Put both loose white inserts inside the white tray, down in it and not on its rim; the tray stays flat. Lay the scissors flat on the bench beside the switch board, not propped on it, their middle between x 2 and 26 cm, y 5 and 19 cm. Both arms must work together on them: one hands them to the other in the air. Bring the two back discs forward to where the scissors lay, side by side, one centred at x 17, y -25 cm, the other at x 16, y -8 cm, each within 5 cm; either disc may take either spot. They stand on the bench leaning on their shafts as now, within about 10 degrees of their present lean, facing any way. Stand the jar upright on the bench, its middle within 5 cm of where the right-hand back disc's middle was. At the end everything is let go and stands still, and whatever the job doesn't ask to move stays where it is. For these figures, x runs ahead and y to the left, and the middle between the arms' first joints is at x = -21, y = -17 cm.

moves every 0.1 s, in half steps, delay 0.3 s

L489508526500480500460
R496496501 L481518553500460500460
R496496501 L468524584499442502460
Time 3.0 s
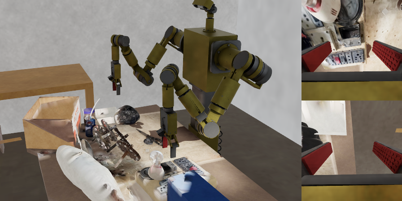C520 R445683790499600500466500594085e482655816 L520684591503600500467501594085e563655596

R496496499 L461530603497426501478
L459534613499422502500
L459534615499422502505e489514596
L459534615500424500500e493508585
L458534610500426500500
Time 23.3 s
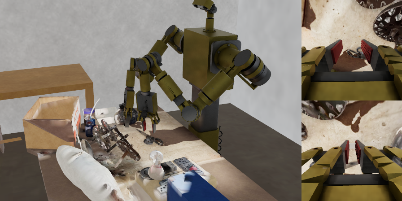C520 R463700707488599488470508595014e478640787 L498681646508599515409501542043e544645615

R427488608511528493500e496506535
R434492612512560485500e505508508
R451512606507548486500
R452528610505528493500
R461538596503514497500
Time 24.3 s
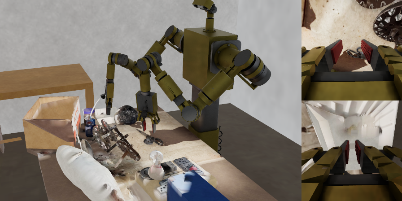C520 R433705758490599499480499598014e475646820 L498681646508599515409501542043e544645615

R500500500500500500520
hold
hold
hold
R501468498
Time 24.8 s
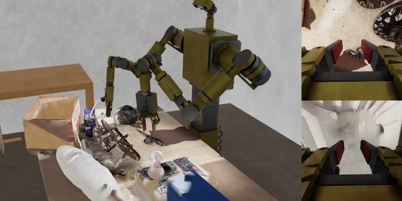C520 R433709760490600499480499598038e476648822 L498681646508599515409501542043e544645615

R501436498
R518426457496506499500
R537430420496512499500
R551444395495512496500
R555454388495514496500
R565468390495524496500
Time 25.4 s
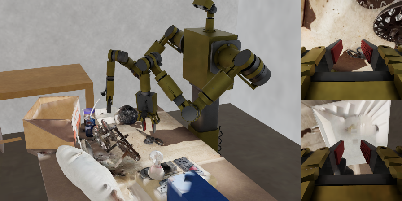C520 R436698755491600499484500599038e474644816 L498681646508599515409501542043e544645615

R575478393496532494500
R591502407495548492500
R601522420495562492500
R608538431495568490500
R611544434495570490500e563538455
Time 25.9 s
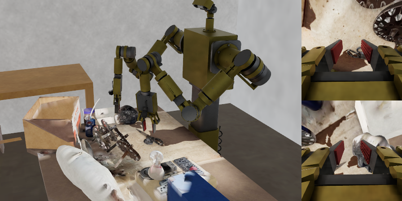C520 R453689727495600497510504599038e478642791 L498681646508599515409501542043e544645615

R608542431495564490500e555526460
R600538430497558490500
R581528440499546491500
R564520451498534493500
R530510475499518497500
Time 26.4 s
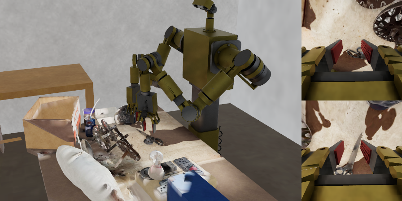C520 R480698709500600494569504573038e494650776 L498681646508599515409501542043e544645615

R508504496
hold
hold
R501520498
R499540496
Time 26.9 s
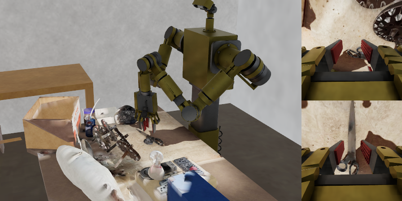C520 R491702701503600493582502557038e499651772 L498681646508599515409501542043e544645615

R501540498
R503532499e489502513
R502522501e485498512
R497516503
R500510500
R500506500
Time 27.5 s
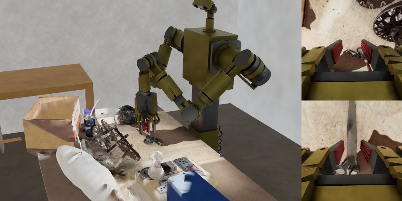C520 R491710700503600493583502556038e499653774 L498681646508599515409501542043e544645615

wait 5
R499500502
R500500500500500500494
R500500500500500500494
R499500502500500500494
R497500503500500500488
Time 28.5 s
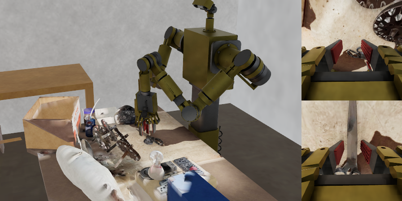C520 R491711700503600493583502556038e498653775 L498681646508599515409501542043e544645615

R499496502500500500488
R499498502500500500488
R500500500500500500488
R500502500500500500494
R500500500500500500494
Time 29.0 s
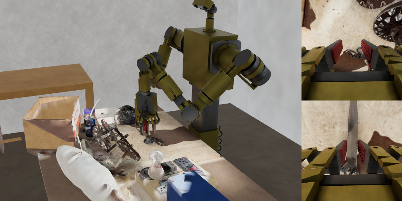C520 R491711700503600493583502556025e498653775 L498681646508599515409501542043e544645615

R500500500500500500494
R500500500500500500504
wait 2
R500498500500500500490 L495494530504494499500
R500496500 L492490559510488497500
R500486500 L488490591514486497500e487488523
R500474500 L485494612517486495500e487488523
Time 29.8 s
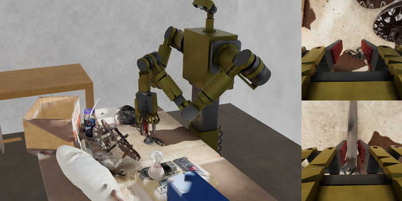C520 R491711700503600493583502556025e498653775 L498681647507598516409500541043e544645616

R501468496497518501490 L487498612513488494500
R503468497495536502490 L488498615513488494500
R508460496491554501490e511508500 L491500595510492497500e489488524
R512452496487568500490e515508495 L496500575505496498500e489484502
R520452492487568500490 L499502533
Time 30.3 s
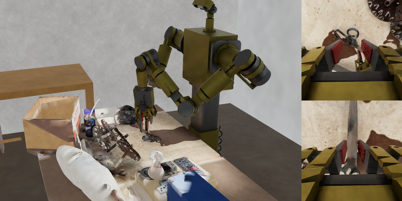C520 R491706701501600492588503548025e499652774 L494679672508595529404500529043e541642624

R529456489486568497490 L500500506
R527466491489554496490 Le494486468
R521476495491540497490 Le492480457
R512486496494520500490 L498502493
R504496499
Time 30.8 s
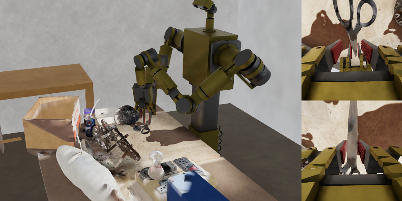C520 R495695699494598484599504487025e503655772 L494679685509594533403500526043e539640627

hold
hold
hold
hold
hold
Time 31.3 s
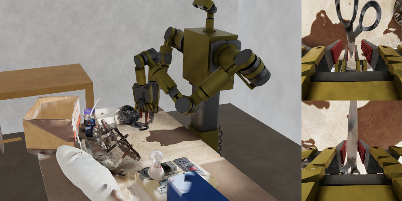C520 R497692699493598481596502474025e503655772 L493679685509594532403500526043e538638623

hold
hold
L504522508503500503500
L507544517504502508500
L509550516502502505500e518524473
L507546515501500503500e513514471
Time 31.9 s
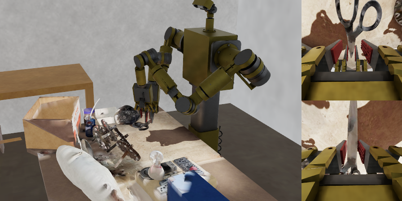C520 R497692698493598481596502474025e503655772 L493680685508594533403499526043e538638622

L505538508
L505532510
L502518507500500500460
L502506501500502500460
L500500500502502501468
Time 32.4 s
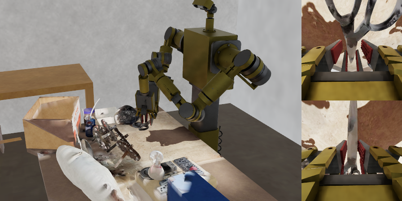C520 R497692698493598481596502474025e503655772 L495691689505594534404495526043e542644618

L500500500500500500474
L500500500500500500474
L500500500500500500474
hold
hold
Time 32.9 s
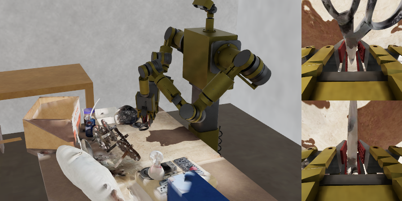C520 R497692699492598481597502474025e503655772 L495692690505594535404495527027e543645618

hold
Le497494490
Le497494490
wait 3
R500500500500500500522
R500500500500500500522
R501486503500500500519 L500498500
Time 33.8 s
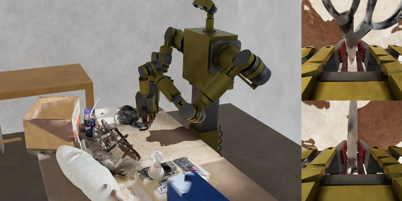C520 R497692699493598481597502474025e503655772 L495692690505594535404495527027e543644617

R502472505500500500505e476480496
R504452508e465466492 L514506478500508500490
R502436511 L528512453499516497490
R480440514503466510493 L540518425499524496490
R460446515505434517493 L550522408499528496490
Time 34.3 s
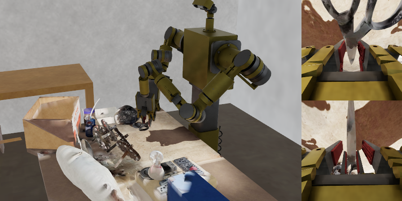C520 R498688699493598481596502473045e500652772 L495693689505594534404495528027e543644616

R445466518506426519494e423450536 L553522400500530494490
R441480517505420521500e425454547 L556522399502534494490
R438486518507420522500 L554520396502534494490
R439488516507420522500 L555518394503534492490
R439488516509420522500 L554516396505532491490e534504453
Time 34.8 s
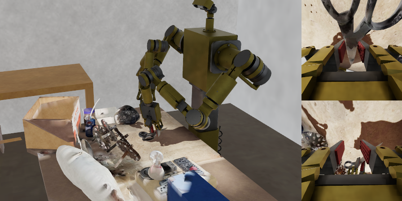C520 R490676703491598480597513521037e486640774 L508698668518593531415499552027e549646602

R440486519509422522500e471478534 L554516398507532492490e535504457
R440486519509422522500e478488530 L547516417506528494490
R443488516509422522500 L539516427505524493490
R443488516509424522500 L523520453504514495490
R443488518511424523500e483488528 L511524476501506498490
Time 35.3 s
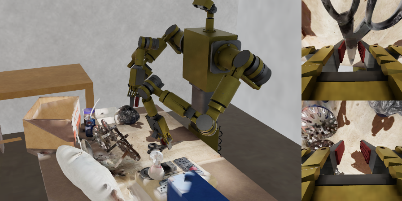C520 R475672707487597479548525584037e474631785 L522702641533590528436500577027e557646589

R452490515510440519500e498504512 L505528491
R468494507506456513500 L503530499
R483496505502478507500 L502518501500500500516
R495498502e510516491 L502504501500500500516
Re514518486 L500500500500500500515
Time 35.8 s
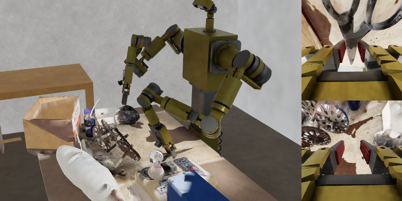C520 R462669711484596477482520596037e469628792 L527708632538589526444500583027e561646584

R503502497 L500500500500500500507
hold
hold
hold
hold
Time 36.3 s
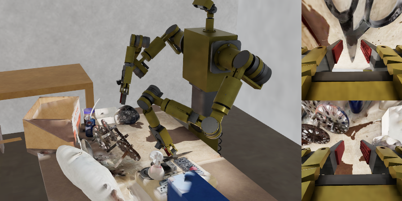C520 R460669711483596477476519595037e470629791 L527710632539588526444500583041e561646585

R490512469501502498500 L494466498502502501500
R482526438501504496500 L489432496501504503500
R472538411505510491500 L448420509501532526500
R467546392507518488500e538462401 L412418521503562550500
R470538406503514491500e536460411 L396418524500570558500
R480530425503508492500 L392420523498568559500
R488516462 L394418521493542555500
R502502490 L395418520488516551500
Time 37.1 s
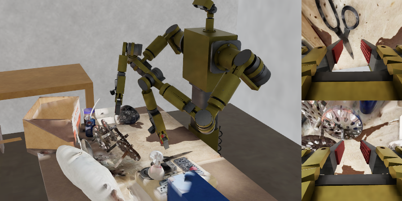C520 R454678691488597481486517597037e475624777 L514693634523596518474489596041e554639585

L415434518490502539500e473484527
L437446516494494530500e478496530
L469472510497494514500
L492492504
hold
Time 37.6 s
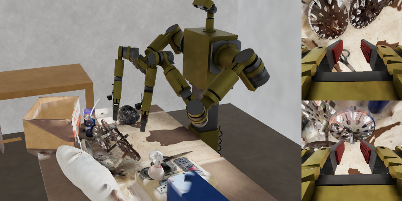C520 R452681684490598482489517598037e478619769 L488673639483598507503493600041e546630588

hold
hold
R493522495500498500500
R489546490500496500500
R492550493
R496546492500498500500
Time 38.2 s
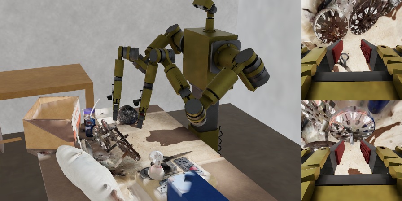C520 R451682684490598482488517598037e479619769 L486671640479598506501494600041e545630590

R496542492
R496540494
R499522497500500500463
R500506500500500500463
R500500500500500500475
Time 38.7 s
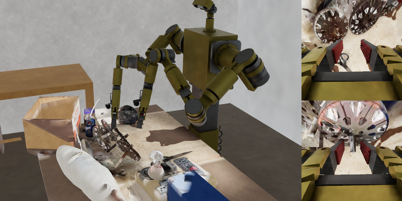C520 R449693682490598482487517598037e480622769 L486671640479598506501494600041e545630590

R500500500500500500487
R500500500500500500487
R500500500500500500487
R497482509
R493466519
R490458522
R490458522
